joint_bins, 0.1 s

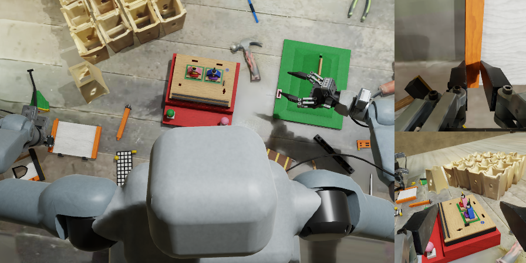R joints -77 38 20 75 46 23 -68, 367 -267 292, 41 89 -21, 90 -44 -8, 71. L joints 35 -21 55 -67 -76 30 9, 243 541 27, 0 -1 -100, -17 -99 1, 16. Camera 13 18 1544, 17 -1 -99, -3 -100 0

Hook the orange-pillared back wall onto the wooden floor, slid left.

128 128 125 136 116 129 135 72 127 135 128 116 131 126 129 0
